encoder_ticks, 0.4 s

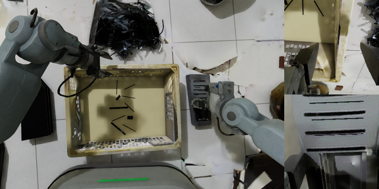R joints -41 30 -45 90 94 -27 31, 295 -334 30, 14 1 -99, 4 -100 -1, 74. L joints 43 -64 3 -87 -155 -29 -77, 411 41 185, -4 -50 -87, 100 4 -8, 53. Camera 293 14 886, 3 -11 -99, -1 -99 11
1584,2392,1532,3071,3120,1744,2397,74,2533,1317,2085,1059,282,1719,1173,53

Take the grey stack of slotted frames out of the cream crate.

1586,2390,1534,3074,3117,1741,2395,94,2547,1248,2095,1155,323,1775,1226,48
